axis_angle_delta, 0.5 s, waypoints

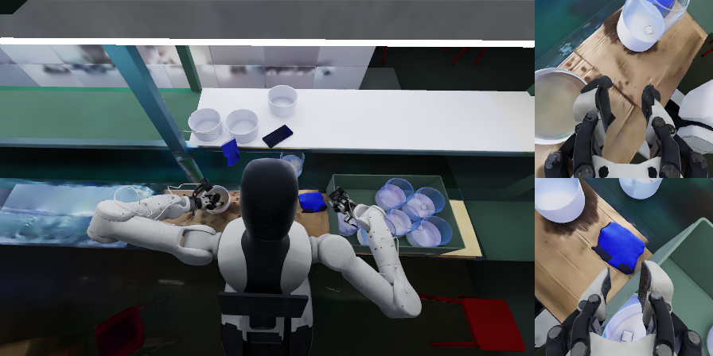R 307 -336 253, 62 47 -63, 68 -72 14, 33. L 284 253 256, 37 -74 -56, -75 -59 29, 33. Camera -184 -25 1356, 49 3 -87, 3 -100 -1

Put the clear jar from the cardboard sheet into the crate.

right position: 1.5 20.5 0.9; rotation: 0.54 0.68 0.49 25.9; gripper: 3.4
left position: 0.0 0.0 0.0; gripper: 3.4
